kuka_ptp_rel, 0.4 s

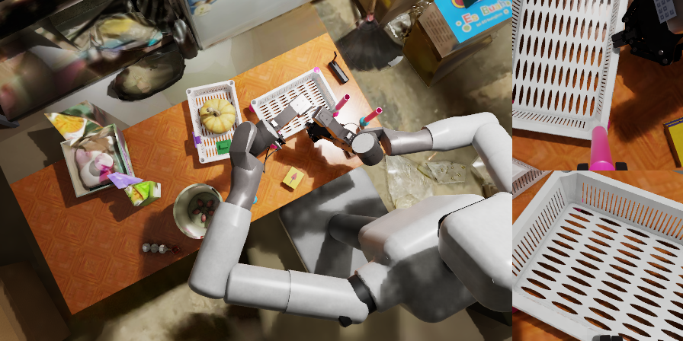R joints 39 27 -78 -103 76 28 -55, 436 33 76, 64 31 -70, 44 -90 0, 0. L joints -99 52 107 -99 -46 45 -50, 439 159 197, 7 -33 -94, -98 -21 0, 21. Camera 280 312 1258, 8 -4 -100, -46 -89 0

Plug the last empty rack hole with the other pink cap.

R: PTP_REL {A1 0.03, A2 -0.05, A3 0.03, A4 -0.05, A5 -0.15, A6 -0.12, A7 0.02}
L: PTP_REL {A1 -2.38, A2 0.12, A3 -0.35, A4 -0.25, A5 -0.11, A6 1.16, A7 -2.14}
L: GRIP(18.6)
